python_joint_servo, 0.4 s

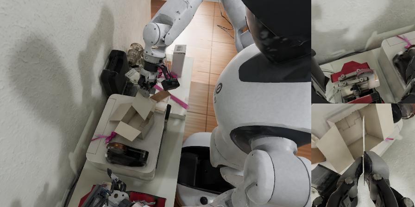R joints -130 51 137 -113 -57 -38 -5, 384 -50 372, 11 54 -84, 55 67 50, 1. L joints 85 -84 -122 -128 51 -33 -64, 452 335 393, 91 -28 -29, -30 -95 -1, 120. Camera 253 376 1017, 10 -52 -85, -98 -20 0
right.servo_j([-2.273, 0.888, 2.398, -1.977, -1.003, -0.666, -0.079])
right.gripper.move(0.001)
left.servo_j([1.475, -1.474, -2.128, -2.226, 0.882, -0.584, -1.117])
left.gripper.move(0.120)

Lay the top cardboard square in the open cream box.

right.servo_j([-2.400, 1.028, 2.408, -1.801, -1.230, -0.657, -0.312])
right.gripper.move(0.000)
